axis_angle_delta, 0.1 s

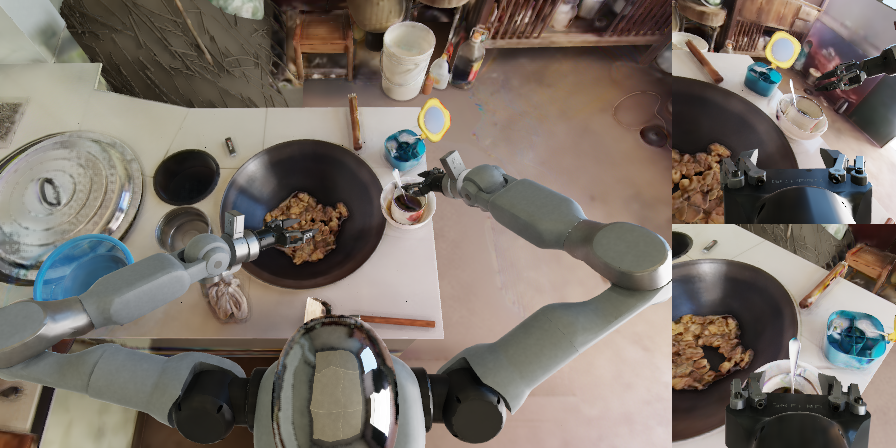R 602 -213 188, 51 41 -75, 63 -78 0, 65. L 437 89 237, 50 -69 -52, -57 -71 41, 76. Camera -12 -9 1210, 42 2 -91, 0 -100 -2

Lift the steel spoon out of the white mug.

right position: 0.8 0.3 -0.1; rotation: -0.04 0.08 1.00 0.5; gripper: 5.1
left position: 0.4 -0.4 0.2; rotation: -0.70 -0.15 -0.70 0.6; gripper: 7.5
